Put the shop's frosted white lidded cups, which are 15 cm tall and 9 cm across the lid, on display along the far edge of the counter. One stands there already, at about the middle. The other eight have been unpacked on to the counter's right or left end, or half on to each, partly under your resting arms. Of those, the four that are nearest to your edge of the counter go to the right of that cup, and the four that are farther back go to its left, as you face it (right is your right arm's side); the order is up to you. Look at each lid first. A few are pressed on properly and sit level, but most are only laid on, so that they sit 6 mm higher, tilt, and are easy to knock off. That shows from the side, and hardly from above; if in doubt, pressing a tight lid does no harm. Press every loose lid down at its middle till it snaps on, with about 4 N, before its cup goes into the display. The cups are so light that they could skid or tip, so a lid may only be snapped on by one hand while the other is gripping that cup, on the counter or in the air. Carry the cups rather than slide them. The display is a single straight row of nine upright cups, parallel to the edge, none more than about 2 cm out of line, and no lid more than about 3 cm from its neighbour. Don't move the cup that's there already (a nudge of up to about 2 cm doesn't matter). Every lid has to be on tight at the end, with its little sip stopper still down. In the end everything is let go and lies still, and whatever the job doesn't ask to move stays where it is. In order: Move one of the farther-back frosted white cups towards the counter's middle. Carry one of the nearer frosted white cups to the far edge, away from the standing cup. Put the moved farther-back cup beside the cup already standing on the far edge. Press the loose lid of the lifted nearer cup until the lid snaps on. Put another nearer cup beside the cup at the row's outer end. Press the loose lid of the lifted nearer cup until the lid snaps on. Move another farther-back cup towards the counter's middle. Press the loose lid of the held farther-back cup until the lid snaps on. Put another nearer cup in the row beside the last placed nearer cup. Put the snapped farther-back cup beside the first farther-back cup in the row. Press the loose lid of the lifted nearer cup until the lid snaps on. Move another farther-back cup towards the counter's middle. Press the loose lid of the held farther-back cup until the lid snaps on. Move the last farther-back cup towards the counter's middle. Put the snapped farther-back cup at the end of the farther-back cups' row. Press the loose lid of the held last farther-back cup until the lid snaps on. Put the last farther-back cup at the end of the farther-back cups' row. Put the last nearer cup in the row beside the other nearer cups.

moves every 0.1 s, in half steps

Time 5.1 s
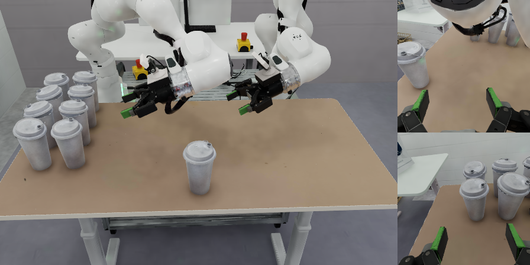C535 R440634467407534487486500599081e435585567 L522639479411533468466500594081e586551598

L496498502
hold
hold
hold
hold
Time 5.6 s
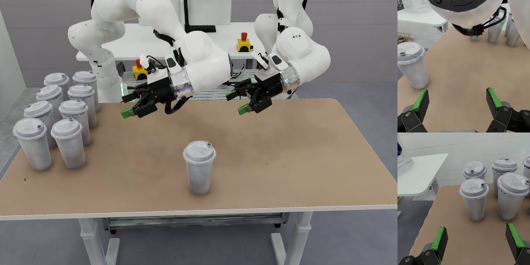C535 R440634467407534487486500599081e435587566 L522639479411533468466500594081e586551598

R459562482500510506500e497532474
R376676462499524516500e487586431
R342722460499528518500e478608415
R407632473500514508500e482566451
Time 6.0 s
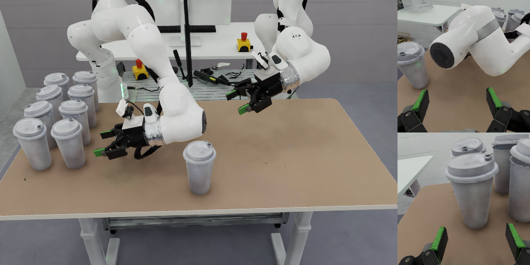C535 R417664462403525500500499600081e432599556 L522639479411533468466500594081e586551598

R506498500
R539454516
R501500510
R480526493
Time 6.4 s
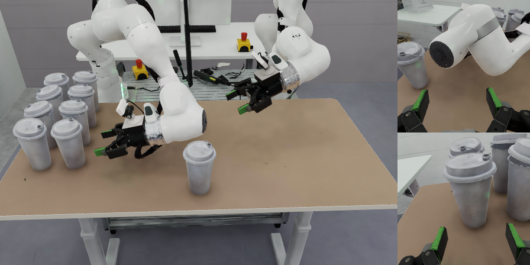C535 R417665461403525501501500600081e432599556 L522639479411533468466500594081e586551599

R502498496
R520478507
R506494508
R490512497
